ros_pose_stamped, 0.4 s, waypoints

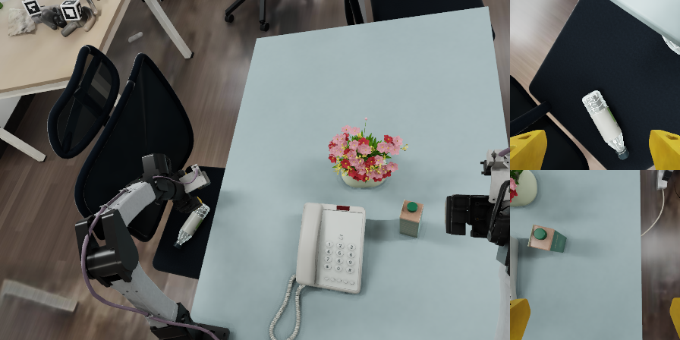R 269 -345 318, 47 2 -88, 1 -100 -2, 94. L 414 422 37, 39 -1 -92, -77 -56 -32, 68. Camera 3 -203 974, 43 37 -82, 18 -93 -33
right_pose: {position: {x: 0.2686, y: -0.3452, z: 0.3184}, orientation: {x: -0.970, y: -0.001, z: -0.243, w: 0.009}}
right_gripper: {position: 0.0940}
left_pose: {position: {x: 0.4143, y: 0.4222, z: 0.0368}, orientation: {x: -0.864, y: 0.463, z: -0.178, w: 0.088}}
left_gripper: {position: 0.0678}

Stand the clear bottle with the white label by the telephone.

right_pose: {position: {x: 0.2688, y: -0.3453, z: 0.3186}, orientation: {x: -0.970, y: -0.001, z: -0.244, w: 0.009}}
left_pose: {position: {x: 0.3480, y: 0.5371, z: -0.0618}, orientation: {x: -0.909, y: 0.323, z: -0.256, w: 0.055}}
left_gripper: {position: 0.0686}
